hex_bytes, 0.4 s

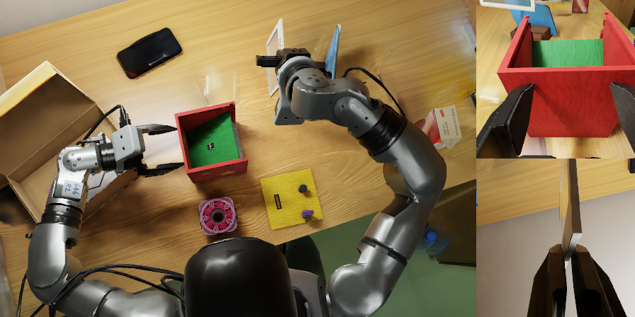R 74 713 313, -14 74 66, -99 -13 -7, 4. L -116 823 182, 94 28 22, 22 0 -97, 59. Camera 942, 0 98 19, 100 0 0

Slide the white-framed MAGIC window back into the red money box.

910A3057E7F989769FFFF800800800800800800440
